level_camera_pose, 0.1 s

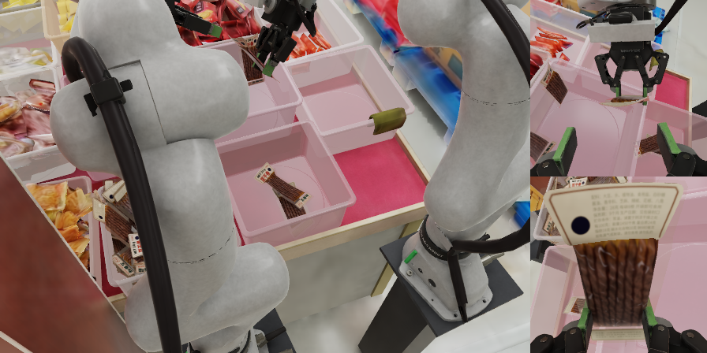R -3 796 896, -45 69 -57, -45 37 81, 51. L -122 669 889, 72 61 34, 58 -26 -77, 83. Camera 1113, 0 82 58, 100 0 0
R499699474455569443455537581051 L469667472572561534558474423083

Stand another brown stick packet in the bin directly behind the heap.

R495694479451564441447532579012 L468667474573559534557473423084
